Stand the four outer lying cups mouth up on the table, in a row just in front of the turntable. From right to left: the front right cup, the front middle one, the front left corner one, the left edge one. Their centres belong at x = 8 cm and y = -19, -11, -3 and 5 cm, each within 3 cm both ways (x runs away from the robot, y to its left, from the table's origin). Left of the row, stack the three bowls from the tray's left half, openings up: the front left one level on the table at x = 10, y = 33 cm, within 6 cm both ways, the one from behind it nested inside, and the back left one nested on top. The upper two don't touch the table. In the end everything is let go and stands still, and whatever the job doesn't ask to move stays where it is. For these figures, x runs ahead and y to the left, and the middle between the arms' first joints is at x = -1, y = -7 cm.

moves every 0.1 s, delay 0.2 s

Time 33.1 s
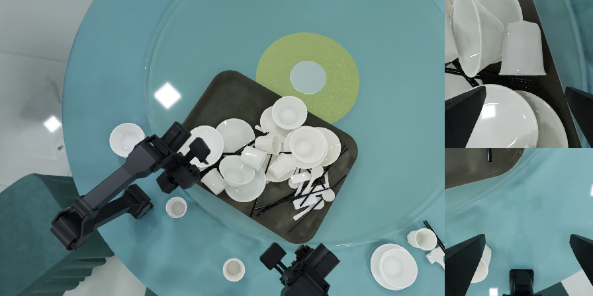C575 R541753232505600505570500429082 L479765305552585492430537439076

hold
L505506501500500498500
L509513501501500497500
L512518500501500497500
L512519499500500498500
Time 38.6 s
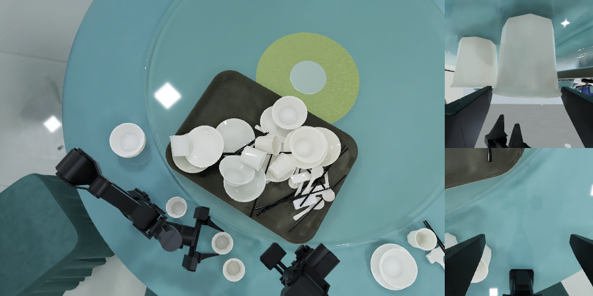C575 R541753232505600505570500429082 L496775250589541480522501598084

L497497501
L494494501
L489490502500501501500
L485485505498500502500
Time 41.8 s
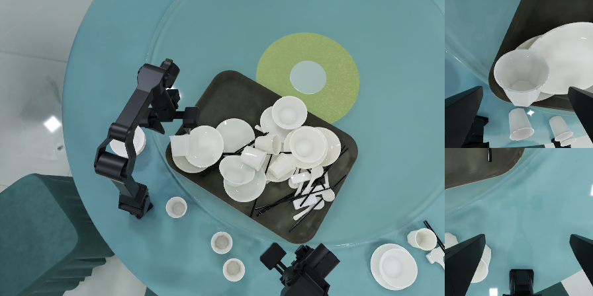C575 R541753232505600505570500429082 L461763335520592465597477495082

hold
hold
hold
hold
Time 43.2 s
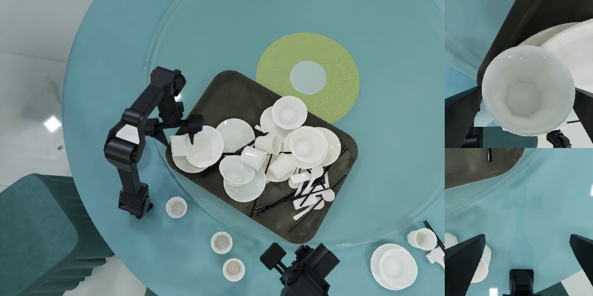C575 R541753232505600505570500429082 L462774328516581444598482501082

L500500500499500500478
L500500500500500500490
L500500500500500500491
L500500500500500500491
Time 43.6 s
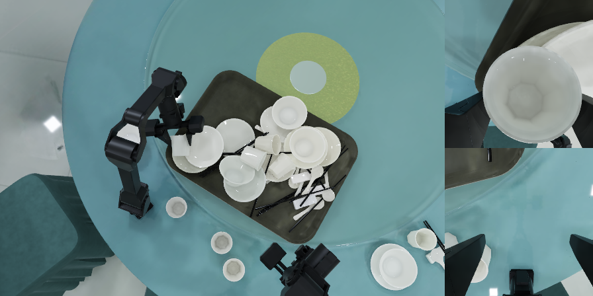C575 R541753232505600505570500429082 L462774328516581444598482501056

L501493496502500500490
L502487492503499499490
L508482483508507494490
L512480474511514490490
L518484462515528484490
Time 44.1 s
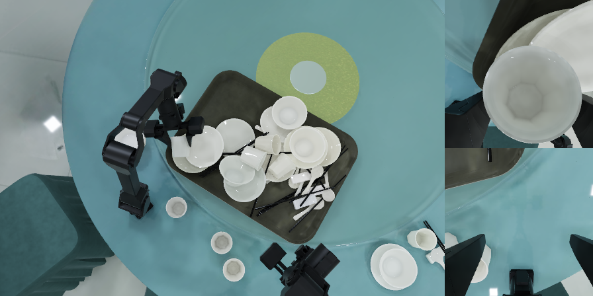C575 R541753232505600505570500429082 L463770325517583447598479499056

L522488454517539480490
L525494450519545478490
L525497449519544477490
L523500448518544476490
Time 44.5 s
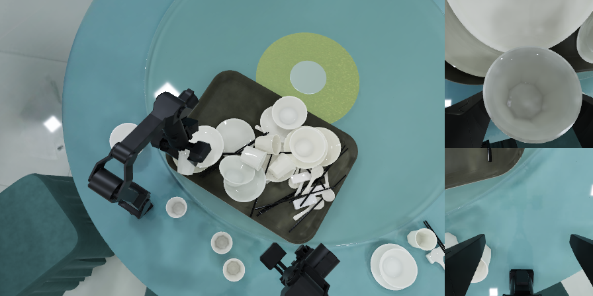C575 R541753232505600505570500429082 L470765309517589457581463455056

L523502450517544475490
L519506450516545474490
L516509450516544474490
L511515453515544474490
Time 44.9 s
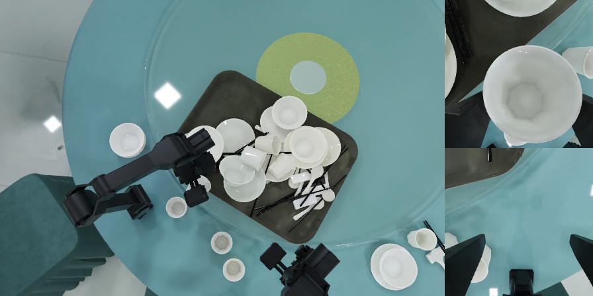C575 R541753232505600505570500429082 L478765288524591466523460411056

L507519456514544474490
L501525465513541476490
L497528471512538477490
L497525483508524485490
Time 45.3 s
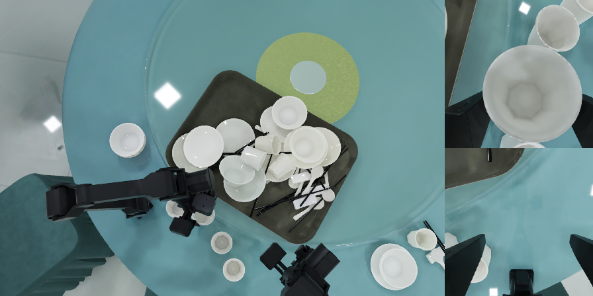C575 R541753232505600505570500429082 L481773268537585463448486416056

L498519491504512492490
L500509497501504497490
L500503500
hold
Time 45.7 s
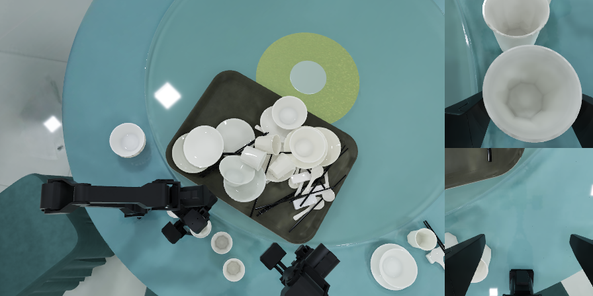C575 R541753232505600505570500429082 L480781263540582460429500430056

hold
hold
hold
L501502500
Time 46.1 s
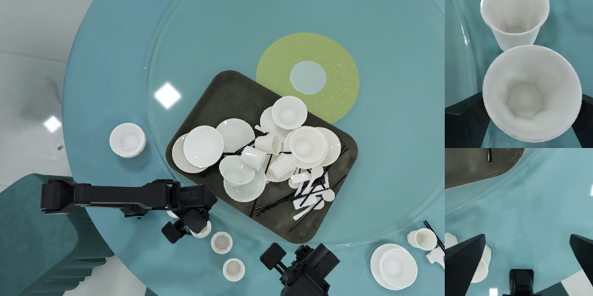C575 R541753232505600505570500429082 L480781264540582460429500430056

L501504500
L500505500
L500504500
L500502500500500500528
L500500500500500500528
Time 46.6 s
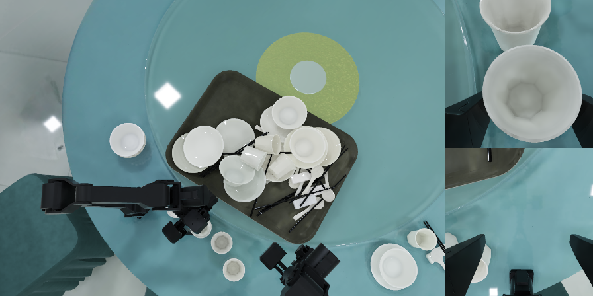C575 R541753232505600505570500429082 L480783264540582460428500430056

L499500500500500500519
hold
L498494502
L496488504
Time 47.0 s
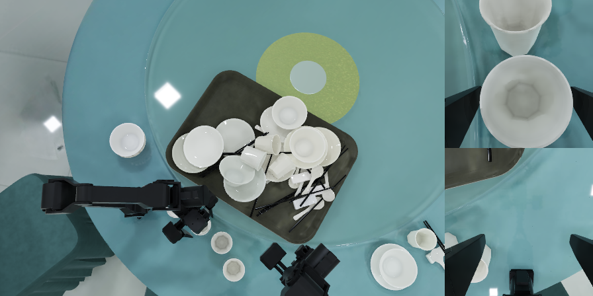C575 R541753232505600505570500429082 L480783264540582459428500430083

L494477506501499500500
L492470507
L489459507502498500500
L487452506502498500500
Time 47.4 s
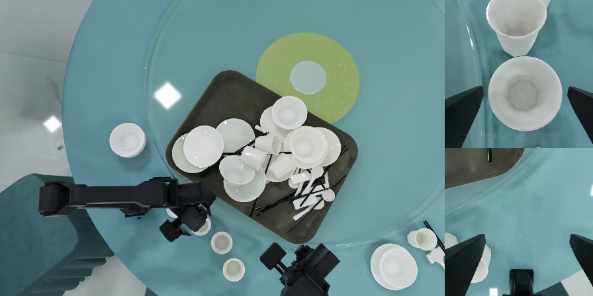C575 R541753232505600505570500429082 L479776265540582460429501430081

L488458504502499500500
L490469504502499501500
L496489503
L500503503
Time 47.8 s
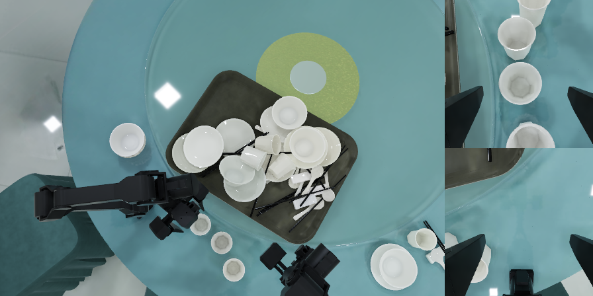C575 R541753232505600505570500429082 L474759268541583463431502428081

L503514502500501500500
L504517501499502500500
L503512500
L501504500
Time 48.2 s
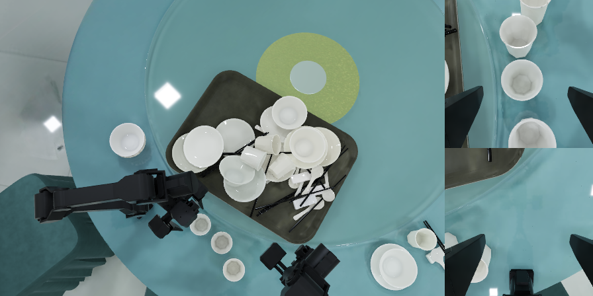C575 R541753232505600505570500429082 L475761269541584463430503428081

hold
hold
hold
hold
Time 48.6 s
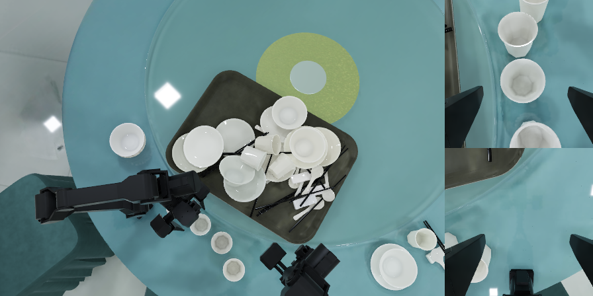C575 R541753232505600505570500429082 L475763269540583462429502429081

hold
hold
hold
hold
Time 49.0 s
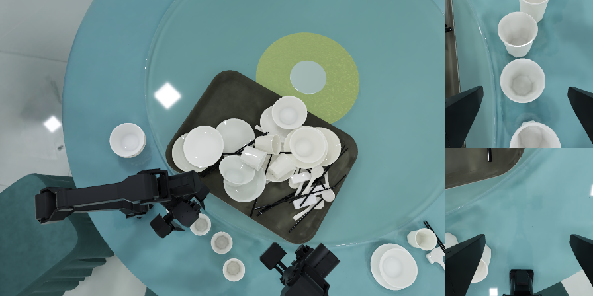C575 R541753232505600505570500429082 L475763269540584462429502429081

hold
hold
hold
hold
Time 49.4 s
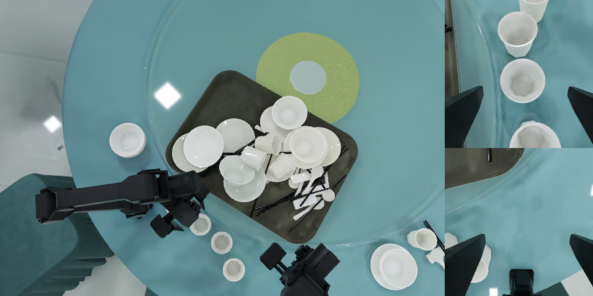C575 R541753232505600505570500429082 L475763269540583462429502429081

hold
hold
hold
hold
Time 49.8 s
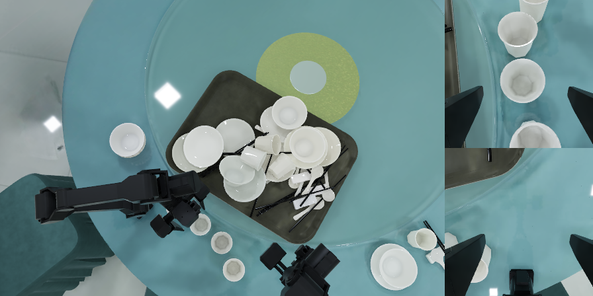C575 R541753232505600505570500429082 L475763269540583462429502429081

done
